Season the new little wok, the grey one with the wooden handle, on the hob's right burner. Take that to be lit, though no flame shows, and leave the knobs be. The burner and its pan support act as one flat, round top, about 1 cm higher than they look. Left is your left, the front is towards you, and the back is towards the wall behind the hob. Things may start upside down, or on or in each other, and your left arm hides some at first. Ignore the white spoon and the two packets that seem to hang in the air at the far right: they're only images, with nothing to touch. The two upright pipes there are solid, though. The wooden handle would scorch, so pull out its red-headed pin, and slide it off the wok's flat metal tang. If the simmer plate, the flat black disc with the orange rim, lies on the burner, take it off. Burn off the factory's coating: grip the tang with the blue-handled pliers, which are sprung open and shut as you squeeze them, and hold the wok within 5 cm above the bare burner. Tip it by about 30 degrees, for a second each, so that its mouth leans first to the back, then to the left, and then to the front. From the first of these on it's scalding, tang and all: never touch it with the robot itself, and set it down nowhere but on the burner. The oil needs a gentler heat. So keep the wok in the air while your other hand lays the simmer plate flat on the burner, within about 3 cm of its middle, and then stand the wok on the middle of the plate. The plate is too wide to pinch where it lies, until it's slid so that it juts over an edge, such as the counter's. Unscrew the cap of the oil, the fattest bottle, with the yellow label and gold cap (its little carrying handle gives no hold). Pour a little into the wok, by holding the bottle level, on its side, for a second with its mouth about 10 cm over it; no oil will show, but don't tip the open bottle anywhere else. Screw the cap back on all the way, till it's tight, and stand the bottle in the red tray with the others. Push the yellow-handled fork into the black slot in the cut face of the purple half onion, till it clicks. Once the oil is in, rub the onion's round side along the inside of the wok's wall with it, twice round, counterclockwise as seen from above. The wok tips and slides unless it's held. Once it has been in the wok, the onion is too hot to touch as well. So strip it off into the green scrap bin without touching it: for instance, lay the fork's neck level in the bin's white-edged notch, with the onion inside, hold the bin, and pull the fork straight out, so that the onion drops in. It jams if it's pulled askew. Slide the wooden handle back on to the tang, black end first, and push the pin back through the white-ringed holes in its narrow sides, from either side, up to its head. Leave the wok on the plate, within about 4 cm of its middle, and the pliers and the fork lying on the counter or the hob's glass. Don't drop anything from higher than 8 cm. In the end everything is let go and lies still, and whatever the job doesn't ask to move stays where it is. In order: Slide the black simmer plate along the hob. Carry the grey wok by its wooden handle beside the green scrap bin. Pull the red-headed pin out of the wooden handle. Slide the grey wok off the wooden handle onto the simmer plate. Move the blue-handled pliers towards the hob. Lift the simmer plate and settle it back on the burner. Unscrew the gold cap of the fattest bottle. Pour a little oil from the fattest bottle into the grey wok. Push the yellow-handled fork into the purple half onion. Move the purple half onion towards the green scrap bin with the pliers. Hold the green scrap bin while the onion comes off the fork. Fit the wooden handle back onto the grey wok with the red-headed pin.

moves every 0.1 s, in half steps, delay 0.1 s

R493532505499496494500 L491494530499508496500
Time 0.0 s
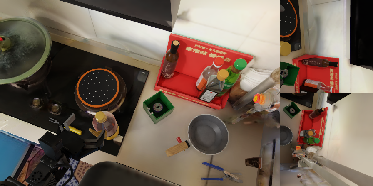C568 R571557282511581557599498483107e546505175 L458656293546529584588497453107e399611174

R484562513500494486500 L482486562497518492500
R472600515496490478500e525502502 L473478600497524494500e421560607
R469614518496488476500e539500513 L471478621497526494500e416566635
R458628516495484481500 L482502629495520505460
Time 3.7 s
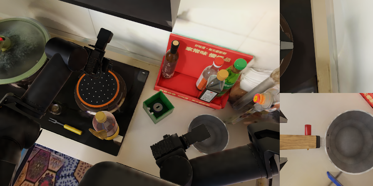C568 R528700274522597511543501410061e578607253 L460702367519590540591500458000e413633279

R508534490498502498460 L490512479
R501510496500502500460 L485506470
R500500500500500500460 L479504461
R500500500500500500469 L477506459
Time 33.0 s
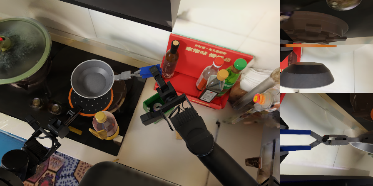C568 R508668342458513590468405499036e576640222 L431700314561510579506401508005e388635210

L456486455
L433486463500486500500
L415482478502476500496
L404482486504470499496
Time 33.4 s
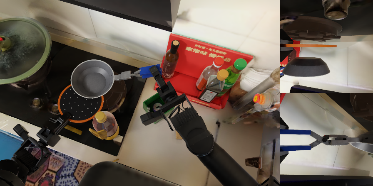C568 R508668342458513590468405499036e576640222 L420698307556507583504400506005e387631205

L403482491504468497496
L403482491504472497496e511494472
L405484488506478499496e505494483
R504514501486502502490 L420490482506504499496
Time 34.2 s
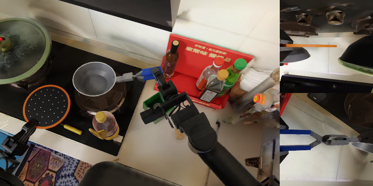C568 R510674343462530588473406520036e575639223 L391694299553501585500400501005e380625208

R509538503461510511490e500488524 L495498507
R508532501469508508490e504486524 L503496506
R508526501474504503490 L501494504
R504514497486502502490 L501494506
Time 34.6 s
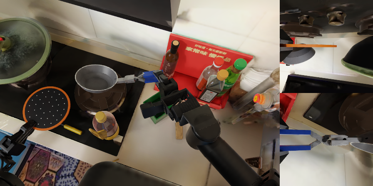C568 R512682343465549580481413546036e575638226 L390695299557501582500400501005e378624212

R500502500 L499494506
L499494504
L501494504
L501494506
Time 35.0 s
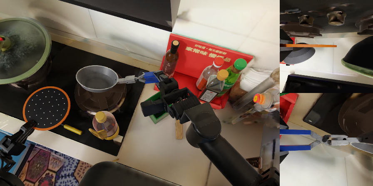C568 R512683343465552578482414549036e575637227 L390695299557501582500400501005e378624212

L501494506
L501494504
L501494504
L501494504
L501494506
L501494506
L499496504
L499496504
L499496504
L501496504
L501496504
L500496502
L500496502
L500496502
L498496502
L498498502
L500498502
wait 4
R493474507504496489490
R485448517510490476490
R474416527518486466490
R471404532522484462490
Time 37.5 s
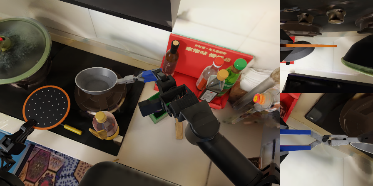C568 R510677344468553579470415544036e575635230 L390694299557500582500400500005e378624212

R460402525522482462490e515440564
R455404522521482460490e512432569
R448406517521480458490
R446412516521482458490
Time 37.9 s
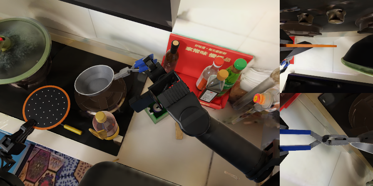C568 R502660348472550582443423528036e577625241 L390694299557500582500400500005e378624212

R451430511518486466490
R461444507514488475490
R483472505508494486490e496468525
R497486505e500478514
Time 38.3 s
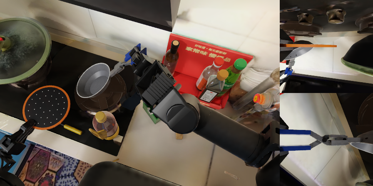C568 R493648349474547584425435514036e574618249 L390694299557500582500400500005e378624212

R505496505
R505496503
R507496505
R507496505
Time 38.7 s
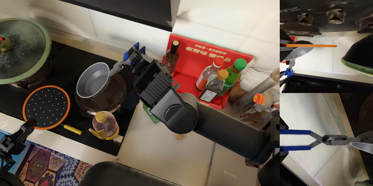C568 R492647349474547584424436512036e574616251 L390694299557500582500400500005e378624212

R507496505
R507496505
R507496505
R505498503
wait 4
R510506486513498506490
R518514473527494514490
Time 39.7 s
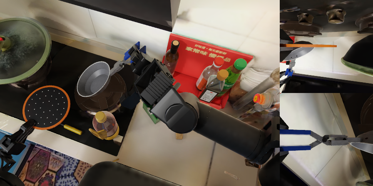C568 R493646350474544586425435511036e575616249 L390694299557500582500400500005e378624212

R525538455531490517490
R526546449534488518490
R530550450536490518490
R530554452538490518490
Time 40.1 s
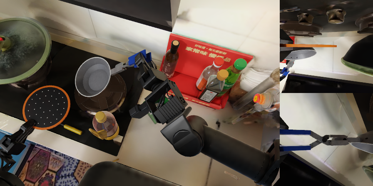C568 R498649343463516592434426486036e581625238 L390694299557500582500400500005e378624212

R529562458536490518490
R528566463536490518490e471546462
R521558472529492515490e464538478
R512548478522494512490
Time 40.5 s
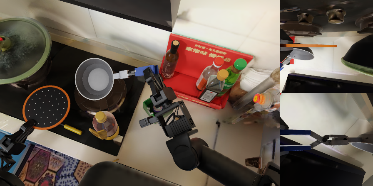C568 R504658336456484588446426460036e579634229 L390694299557500582500400500005e378624212

R504526487512496508490
R499512496
R496502499
R496500499
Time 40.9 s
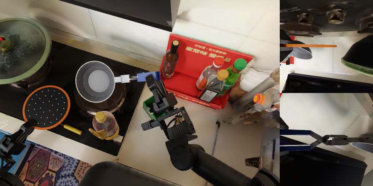C568 R506663334455476586450427453036e574638227 L390694299557500582500400500005e378624212

R496500499
R496500499
R496500499
R496500499
R496500499
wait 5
R503492508487508506490 L527504516498502502496
R507484515476516512490 L554508529495504505496
R507472517469518518490 L580504541494506503496
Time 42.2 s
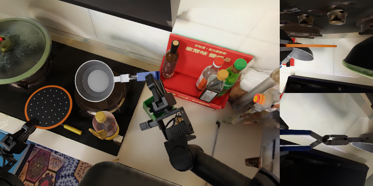C568 R505663335459481589451422461036e575638227 L393695301558503581502400502005e378625212

R512468520465522520490 L591502545494506503496
R511464518465522520490 L595494544496504503496
R509462515465522520490e506482525 L592488539498502502496
R506466511473518517490e503480528 L591486535498500502496
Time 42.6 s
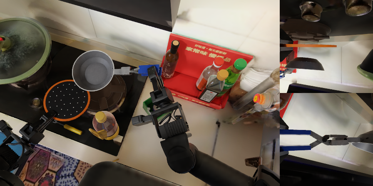C568 R508658338476502597459409492036e577636228 L410696310561509579506400507005e381628211

R500468510480514514490 L591482535496500501496
R497484505489508506490 L589482535498500500496
R498490502 L583484534498500500496
R502496502 L559502522
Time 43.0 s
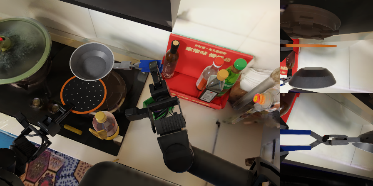C568 R508654340483513598467406507036e576634231 L427694317560513579509401510005e385631209

L532518511e525524506
L511534504
L505536503
L504522501500498500540
